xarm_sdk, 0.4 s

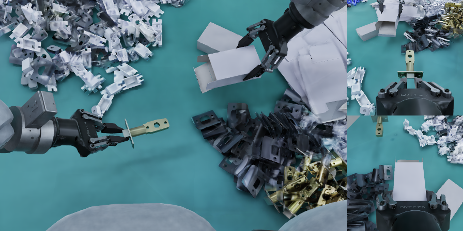R 492 90 95, -18 58 -80, 95 30 0, 70. L 305 337 103, 28 -65 -71, -92 -39 0, 18. Camera -7 202 875, 42 4 -91, 5 -100 -2
right.set_servo_cartesian([492.0, 89.8, 94.8, 180.0, -37.2, 107.6])
right.set_gripper_position(586)
left.set_servo_cartesian([304.6, 336.8, 102.7, -180.0, -45.0, -66.9])
left.set_gripper_position(150)

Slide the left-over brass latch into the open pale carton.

right.set_servo_cartesian([492.1, 89.9, 94.9, 180.0, -37.2, 107.6])
right.set_gripper_position(531)
left.set_servo_cartesian([352.2, 325.9, 114.7, -179.6, -45.5, -69.0])
left.set_gripper_position(94)
